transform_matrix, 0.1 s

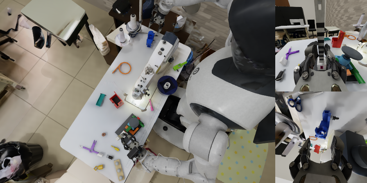R 479 -360 161, 18 32 -93, -94 -23 -26, 72. L 280 419 132, 96 -23 16, -23 -97 0, 19. Camera 237 308 1017, 12 -21 -97, -87 -50 0
right matrix: 0.299 -0.938 0.175 0.479 -0.919 -0.234 0.317 -0.360 -0.257 -0.256 -0.932 0.161; gripper: 0.072
left matrix: -0.161 -0.230 0.960 0.280 0.034 -0.973 -0.227 0.419 0.986 -0.004 0.164 0.132; gripper: 0.019

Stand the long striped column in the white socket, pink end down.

right matrix: 0.299 -0.938 0.175 0.479 -0.919 -0.234 0.317 -0.359 -0.257 -0.256 -0.932 0.161
left matrix: -0.159 -0.230 0.960 0.280 0.027 -0.973 -0.228 0.419 0.987 -0.011 0.161 0.131; gripper: 0.036
